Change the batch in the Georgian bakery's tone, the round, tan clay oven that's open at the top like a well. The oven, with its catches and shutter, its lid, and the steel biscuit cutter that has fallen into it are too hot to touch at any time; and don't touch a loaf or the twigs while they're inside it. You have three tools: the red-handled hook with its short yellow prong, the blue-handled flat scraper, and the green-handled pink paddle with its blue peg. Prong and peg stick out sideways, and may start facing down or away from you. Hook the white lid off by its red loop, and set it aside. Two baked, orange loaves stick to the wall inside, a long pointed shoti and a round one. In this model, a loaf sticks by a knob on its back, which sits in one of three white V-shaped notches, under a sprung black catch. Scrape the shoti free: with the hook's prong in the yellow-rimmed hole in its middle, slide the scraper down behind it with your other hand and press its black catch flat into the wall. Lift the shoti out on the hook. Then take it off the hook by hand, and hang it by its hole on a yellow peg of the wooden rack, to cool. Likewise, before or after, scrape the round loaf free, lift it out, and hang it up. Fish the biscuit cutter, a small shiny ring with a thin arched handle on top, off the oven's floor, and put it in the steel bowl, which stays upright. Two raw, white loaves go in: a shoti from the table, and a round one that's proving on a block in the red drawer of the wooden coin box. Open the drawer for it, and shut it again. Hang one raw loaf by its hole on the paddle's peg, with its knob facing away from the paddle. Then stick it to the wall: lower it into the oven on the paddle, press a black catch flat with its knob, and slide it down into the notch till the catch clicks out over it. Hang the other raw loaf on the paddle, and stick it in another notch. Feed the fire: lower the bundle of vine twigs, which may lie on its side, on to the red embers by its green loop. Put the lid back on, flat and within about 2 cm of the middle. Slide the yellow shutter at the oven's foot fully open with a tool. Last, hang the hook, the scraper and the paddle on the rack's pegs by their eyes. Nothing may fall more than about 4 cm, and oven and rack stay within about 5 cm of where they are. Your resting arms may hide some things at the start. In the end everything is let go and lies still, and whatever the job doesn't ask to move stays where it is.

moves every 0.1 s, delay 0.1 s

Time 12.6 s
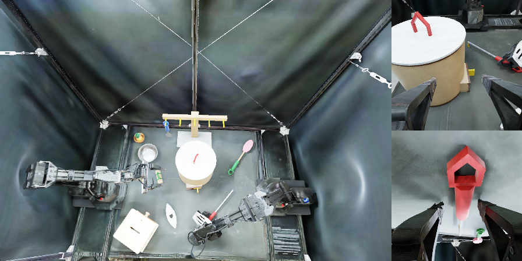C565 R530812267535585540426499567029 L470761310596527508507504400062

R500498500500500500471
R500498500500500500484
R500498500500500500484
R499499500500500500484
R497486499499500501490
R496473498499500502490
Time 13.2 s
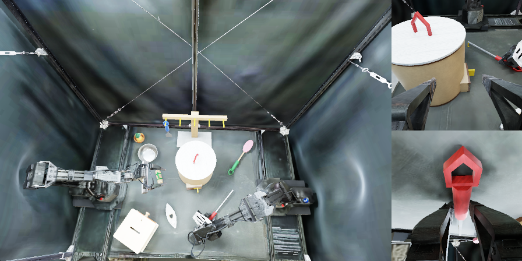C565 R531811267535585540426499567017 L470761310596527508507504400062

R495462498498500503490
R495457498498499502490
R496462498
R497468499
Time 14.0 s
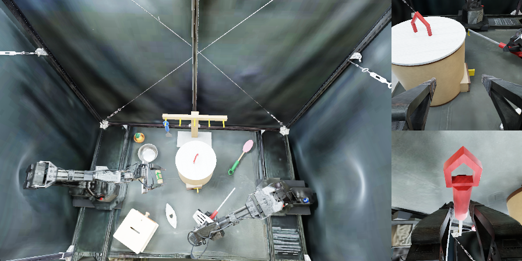C565 R530795267534585540426499567017 L470761310596527508507504400062

R498503500
R499505500
R499504500
R500504500
R500503500
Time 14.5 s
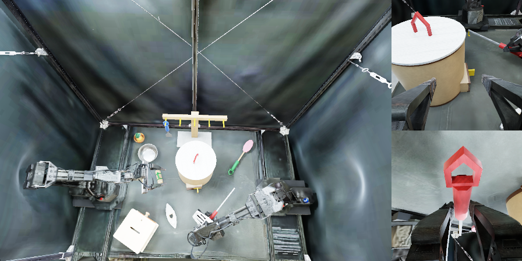C565 R530795267534586539426498567017 L470761310596527508507504400062

R501504500
R500503500
R500503500
R500503500
R500503500
R500503500
R500503500
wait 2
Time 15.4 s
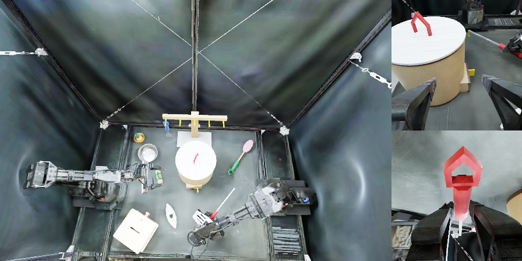C565 R530796267534585540426499567017 L470761310596527508507504400062

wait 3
R497490504500500503490
R495480509499500507490
R491466513498501513490
R488456518497503518490
R486451520496503521490
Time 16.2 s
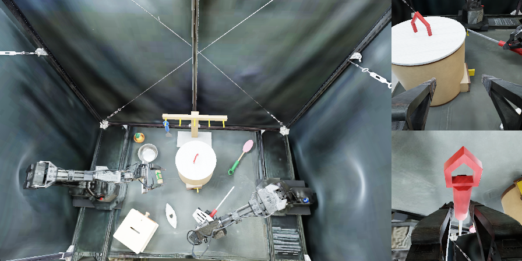C565 R528788270524589538426491567017 L470761310596527508507504400062

R487451521496503522490
R487453521495503523490
R487454520495503523490
R488456519494504522490
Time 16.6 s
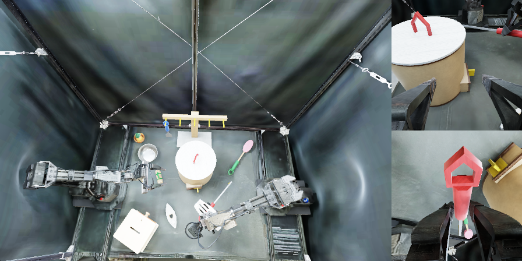C565 R523773276501594533432476570017 L470761310596527508507504400062

R489457519494504522490
R490458518494505522490
R492458517493505522490
R494459515492506521490
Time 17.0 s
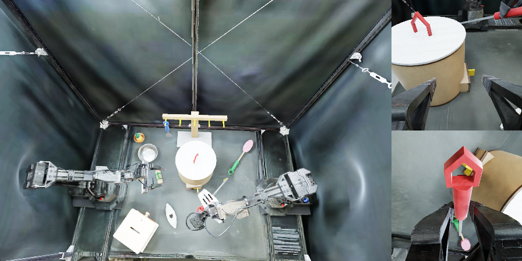C565 R520758281478594527443465575017 L470761310596527508507504400062

R496460514492507521490
R498460512491508520490
R499461510490508520490
R501462509490509519490
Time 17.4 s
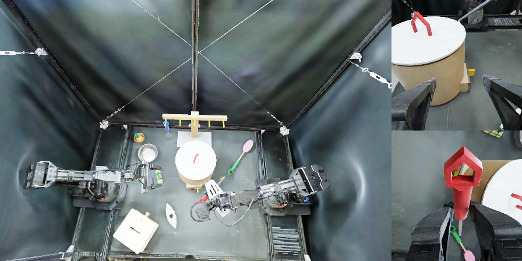C565 R519744285457588520459461582017 L470761310596527508507504400062

R501463510489509518490
R503464510489510517490
R503464512489510517490
R504465514489511517490
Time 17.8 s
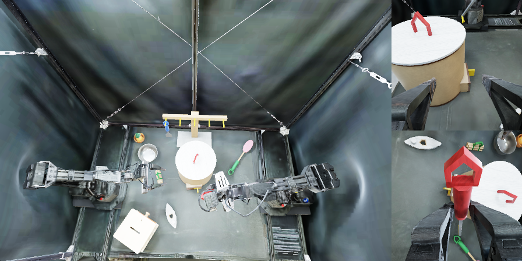C565 R520731288441579516477465591017 L470761310596527508507504400062

R503467517488512517490
R501469521489513516490
R500471524489513515490
R498476527490513514490
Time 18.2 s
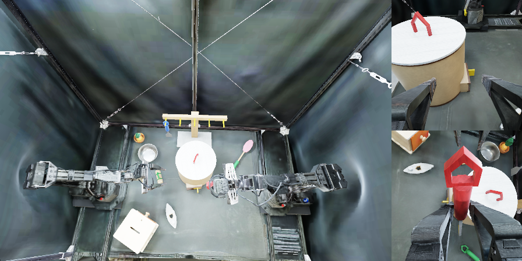C565 R521719294429568516496474597017 L470761310596527508507504400062

R495478530491514514490
R492483535493515514490
R490486539494514513490
R491491530496510509490
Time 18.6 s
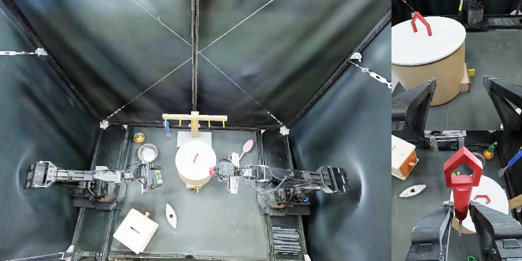C565 R520712305421557523516484597017 L470761310596527508507504400062

R490495533496511508490
R488496534496512509490
R487499536496512508490
R488500538495512507490
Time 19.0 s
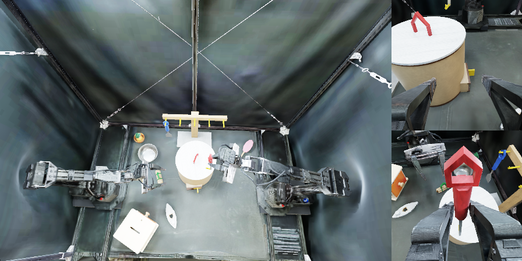C565 R518709316419550531530490595017 L470761310596527508507504400062

R489501536494511507490
R492501528496508506490
R492508519497505504490
R491515513497503502490
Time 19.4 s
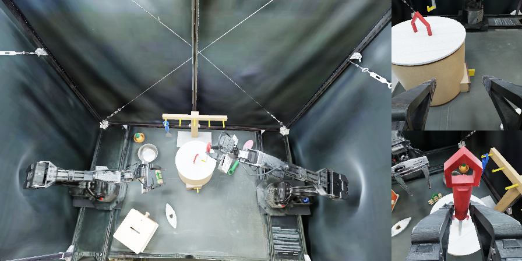C565 R516709325419546537540497592017 L470761310596527508507504400062

R492516511498502500490
R493515509
R494515507499501500490
R494514506
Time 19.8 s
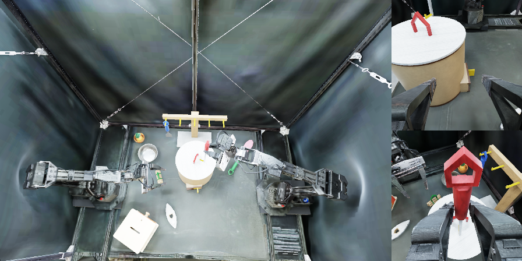C565 R515713328419546537541499591017 L470761310596527508507504400062

R495512505499501500490
R495511506
R495509504
R496506504
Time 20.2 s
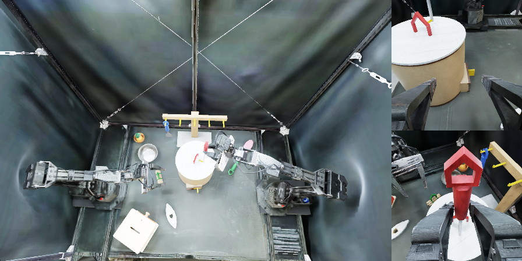C565 R514716328420546537541499591017 L470761310596527508507504400062

R498501503
R499498501500500501490
R499498501
R499497501
R499499502
R498498502
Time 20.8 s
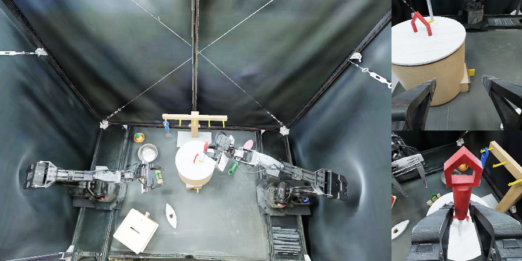C565 R514716328419546537541500591017 L470761310596527508507504400062

R498499502
R498499502
R498499502
R498499502
R498499502
R498500502
R498499502
R498500502
R498500502
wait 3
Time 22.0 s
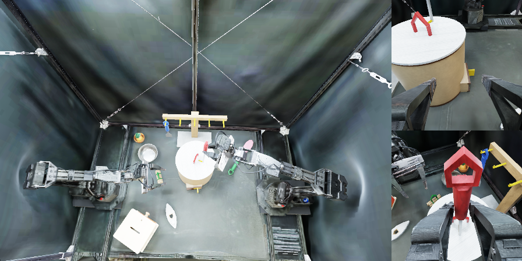C565 R514716328419546537541500591017 L470761310596527508507504400062

R497499501
R495497502500502500490
R494495503500503500490
R495494501
R492495502500501500490
